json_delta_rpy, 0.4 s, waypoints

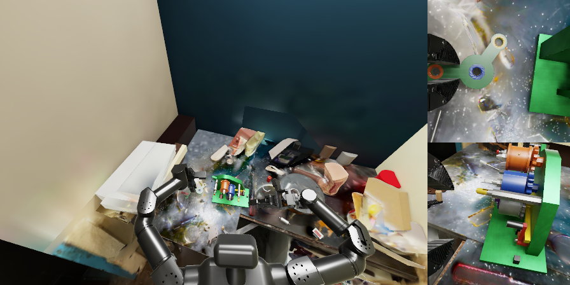R 392 -175 149, 17 68 -71, 6 -72 -69, 69. L 560 215 65, 3 -17 -99, -100 3 -4, 19. Camera -75 76 1192, 70 -1 -71, -2 -100 0

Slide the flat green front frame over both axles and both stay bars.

{"right": {"position": {"x": -0.1, "y": 0.2, "z": -0.1}, "rotation": {"roll": 0.1, "pitch": 0.0, "yaw": 0.1}}, "left": {"position": {"x": -59.9, "y": -41.6, "z": 19.8}, "rotation": {"roll": 5.2, "pitch": -10.6, "yaw": -25.0}, "grip": 0.00}}
